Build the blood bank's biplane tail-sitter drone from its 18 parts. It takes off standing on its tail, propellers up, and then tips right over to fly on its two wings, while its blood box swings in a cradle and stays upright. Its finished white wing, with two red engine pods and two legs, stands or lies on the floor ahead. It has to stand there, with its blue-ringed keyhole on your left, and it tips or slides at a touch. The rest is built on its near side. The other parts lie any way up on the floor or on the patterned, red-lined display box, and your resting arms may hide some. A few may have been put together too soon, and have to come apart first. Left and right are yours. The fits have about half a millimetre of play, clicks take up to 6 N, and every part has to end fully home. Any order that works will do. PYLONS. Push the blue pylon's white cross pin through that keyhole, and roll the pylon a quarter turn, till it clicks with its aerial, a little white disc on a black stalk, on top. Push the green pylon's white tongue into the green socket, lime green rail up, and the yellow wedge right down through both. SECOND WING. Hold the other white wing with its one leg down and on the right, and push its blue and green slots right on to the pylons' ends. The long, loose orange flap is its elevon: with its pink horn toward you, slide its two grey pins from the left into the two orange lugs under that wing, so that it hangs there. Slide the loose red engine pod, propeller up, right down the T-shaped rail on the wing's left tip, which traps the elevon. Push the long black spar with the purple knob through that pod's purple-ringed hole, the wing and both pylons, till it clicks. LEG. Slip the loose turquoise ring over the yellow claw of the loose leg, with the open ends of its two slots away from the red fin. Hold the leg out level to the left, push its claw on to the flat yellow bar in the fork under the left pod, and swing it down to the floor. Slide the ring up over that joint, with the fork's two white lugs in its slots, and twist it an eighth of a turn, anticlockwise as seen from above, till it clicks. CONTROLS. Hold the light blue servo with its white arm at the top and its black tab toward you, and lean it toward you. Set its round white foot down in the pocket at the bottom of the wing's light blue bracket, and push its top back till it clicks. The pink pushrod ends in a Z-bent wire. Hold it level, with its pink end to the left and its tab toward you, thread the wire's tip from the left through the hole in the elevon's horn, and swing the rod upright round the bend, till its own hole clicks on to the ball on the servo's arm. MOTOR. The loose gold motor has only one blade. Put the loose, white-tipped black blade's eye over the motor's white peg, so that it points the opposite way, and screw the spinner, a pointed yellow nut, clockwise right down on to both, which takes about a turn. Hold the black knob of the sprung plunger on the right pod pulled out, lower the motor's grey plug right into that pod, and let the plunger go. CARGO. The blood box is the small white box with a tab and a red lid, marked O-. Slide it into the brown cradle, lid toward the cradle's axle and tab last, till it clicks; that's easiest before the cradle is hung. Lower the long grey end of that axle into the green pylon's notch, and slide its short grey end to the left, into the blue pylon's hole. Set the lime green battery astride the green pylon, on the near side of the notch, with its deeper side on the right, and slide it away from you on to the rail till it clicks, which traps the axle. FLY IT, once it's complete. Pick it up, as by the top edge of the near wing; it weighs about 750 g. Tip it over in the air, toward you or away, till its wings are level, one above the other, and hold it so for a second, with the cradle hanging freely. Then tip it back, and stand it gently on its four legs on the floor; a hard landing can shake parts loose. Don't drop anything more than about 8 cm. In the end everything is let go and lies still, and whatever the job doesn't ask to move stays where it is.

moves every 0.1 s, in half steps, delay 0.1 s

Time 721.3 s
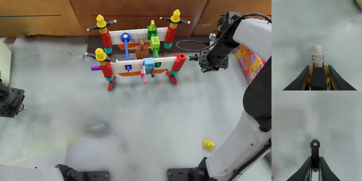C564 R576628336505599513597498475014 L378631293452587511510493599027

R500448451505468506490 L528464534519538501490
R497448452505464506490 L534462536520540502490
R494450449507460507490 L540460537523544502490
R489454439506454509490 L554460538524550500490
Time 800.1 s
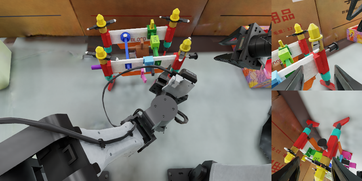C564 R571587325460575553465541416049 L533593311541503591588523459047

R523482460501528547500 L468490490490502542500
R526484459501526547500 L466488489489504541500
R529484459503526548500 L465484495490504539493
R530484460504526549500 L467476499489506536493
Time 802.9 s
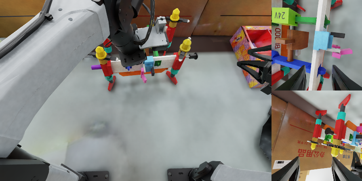C564 R583583314450553569428520433049 L501591322524592531524525406040

L481498489476516503500
L485496487477514501500
L488492486480514501500
L488490496481512499500
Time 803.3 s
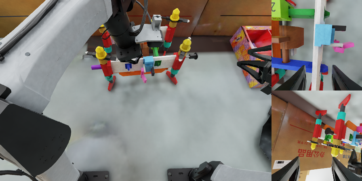C564 R583583314450553569428520433049 L499593323523596517518512402040

L483494496482510497500
L485496494482510497500
L487496494482510497500
L491492491485508497500
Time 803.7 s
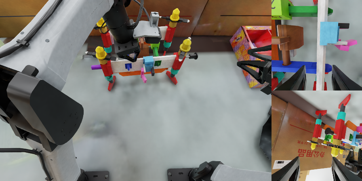C564 R583583314450553569428520433049 L498594326524597508515504401040

L492490487490506498500
L491488481494504498500
L491484484
L494482488
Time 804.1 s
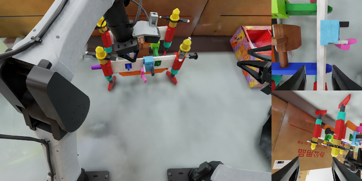C564 R583583314450553569428520433049 L498595326524597503513499401040

L494482488
L494484491
L496482495
L498484496
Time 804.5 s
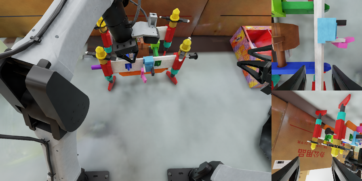C564 R583583314450553569428520433049 L497595325525597501512498401040

L500484497
L500484500
L500490500
hold
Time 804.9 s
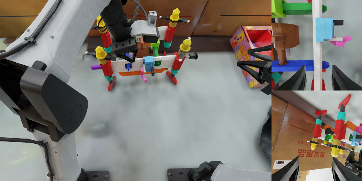C564 R583583314451553569428520433049 L497593324525597502512499401040

hold
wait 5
L503510502500500500493
L506520502500502500493
L512536501
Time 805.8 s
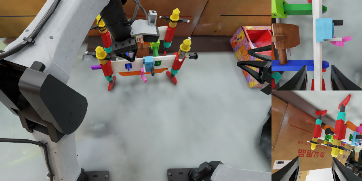C564 R583583314451553569428520433049 L497593324525597502512499401035

L514544500
L515534503
L515526506
L517522504
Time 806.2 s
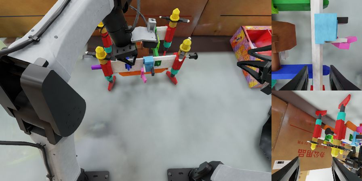C564 R583583314451553569428520433049 L497599324525597501512497401034

L516522501
L517522500
L514518500
L516516499
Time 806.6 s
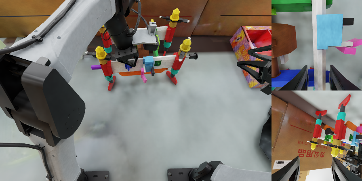C564 R583583314451553569428520433049 L498602325525597501511499401034

L514516498
L514520498
L512516496
L509512497
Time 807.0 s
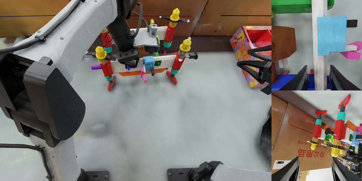C564 R583583314451553569428520433049 L499604325526597502511499401034

L508508496499500502493
L506508495499500502493
L506506495
L502506497
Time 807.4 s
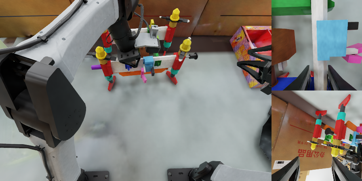C564 R583583314451553569428520433049 L500605325526597502511499401027

hold
hold
L497498500500500500487
L497498500500500500487
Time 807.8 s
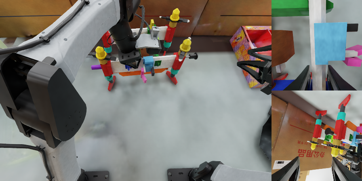C564 R583583314451553569428520433049 L500605325526597502511499401024

L497498500500500500494
hold
hold
hold
L498498499502500501484
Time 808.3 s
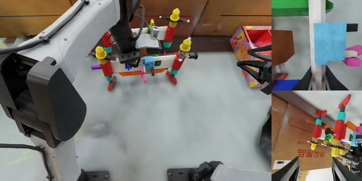C564 R583583314451553569428520433049 L500605325526597502511499401016

L500498500500500500484
L500498500500500500484
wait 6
L500490500
L500480500502500501490
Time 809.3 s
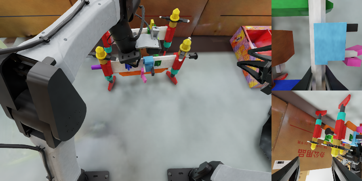C564 R583583314451553569428520433049 L500605325526597502511499401016

L500466500
L503456502
L506456502507498497490
L508464503514500498490
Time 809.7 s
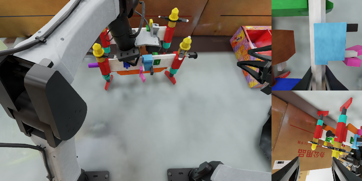C564 R583583314451553569428520433049 L499602323523597500511498401016

L512468511527500497490
L512464511537500496490
L512458514541500494490
L512452521541500494490
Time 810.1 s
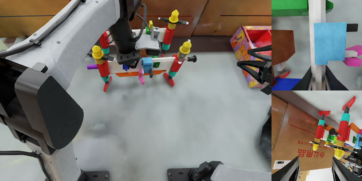C564 R583583314451553569428520433049 L498602321520598503511501401016

L516452533537500492490
L519452543534500490490
L521454544531500487490
L521454544531500487490
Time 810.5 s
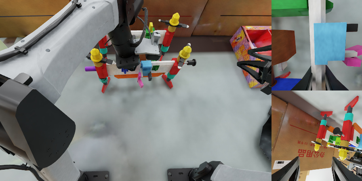C564 R583583314451553569428520433049 L497602319517598506510504401016

L521454544531500487490
L519456543529500486490
L521460537526500487490
L520472531520500489490
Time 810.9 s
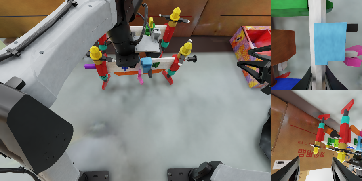C564 R583583314451553569428520433049 L498599321519597512511511401016

L517486524513502492490
L512498518506502495490
L509502511
L507504507
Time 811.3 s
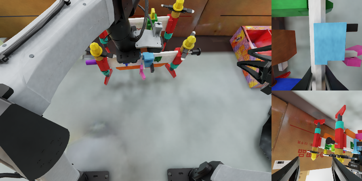C564 R583583314451553569428520433049 L499596323521596519512517402016

L505504506
L505504503
L503504502
L500506503
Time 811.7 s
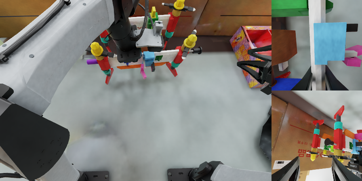C564 R583583314451553569428520433049 L500596324523595520511517402016

L500506503
L500506503
L500506503
L500506503
L500504503
L500504503
hold
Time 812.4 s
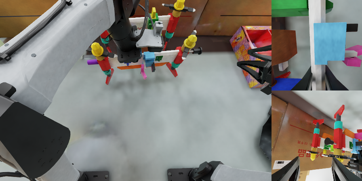C564 R583583314451553569428520433049 L500597324523596519511517402016

hold
L499496502
L499496502
L500492500510500500490
L500490500516500501490
L500486500528500502490
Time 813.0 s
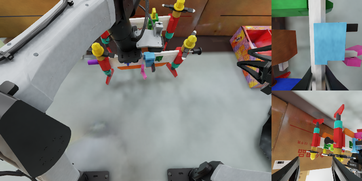C564 R583583314451553569428520433049 L500597325523595520511517402016

L496476495537498504490
L493462495545498505490
L494452505552496502490
L495452518557496503490
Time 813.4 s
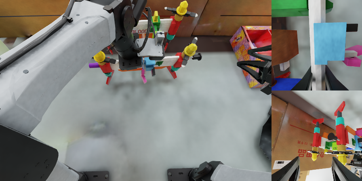C564 R583583314451553569428520433049 L501599322521593528509527404016

L494456525558494504490
L493460527558494504490
L493458527558492504490
L492452529561492504490
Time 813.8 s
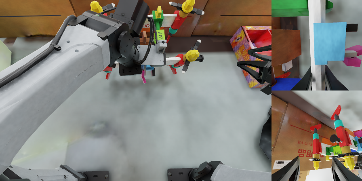C564 R583583314451553569428520433049 L501599320520587545506545411016

L494444533563492500490
L494438537566490500490
L494434540569490499490
L494430540570488498490
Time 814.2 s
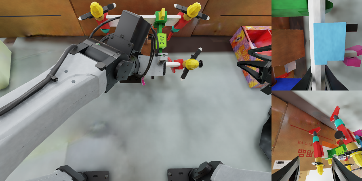C564 R583583314451553569428520433049 L501600319519579558502559419016

L494428540571488496490
L491422540572486494490
L493416541573486493490
L491412540575484491490
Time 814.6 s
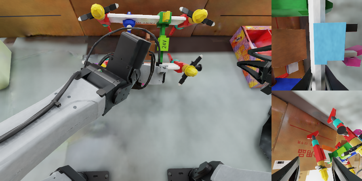C564 R583583314451553569428520433049 L501601320518567572497573432016

L493406539577484488490
L491402538576484485490
L489396536577484483490
L489390534579484482490
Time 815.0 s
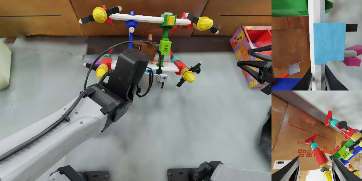C564 R583583314451553569428520433049 L501602321518553583492585447016

L488386528580484480490
L489386526578484479490
L488392524576484478490
L486400520575484477490
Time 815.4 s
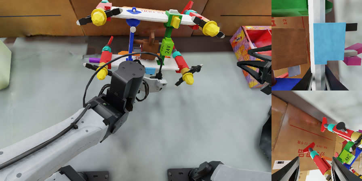C564 R583583314451553569428520433049 L502599323519533592489594468016

L484406513572484477490
L480408508568486476490
L479404505562486475490
L480400501552488471490
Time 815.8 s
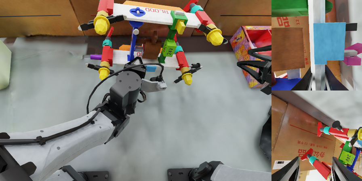C564 R583583314451553569428520433049 L503598326520515597485598487016

L477404498543488469490
L475414494536488469490
L473428493531488470490
L474440492524488473490
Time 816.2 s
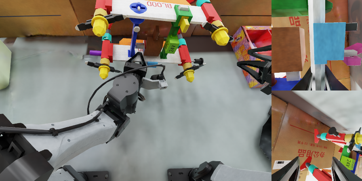C564 R583583314451553569428520433049 L503593326520504598487599498016

L476448493520488475490
L483450496519492477490
L491452496518496478490
L498454496517500483490
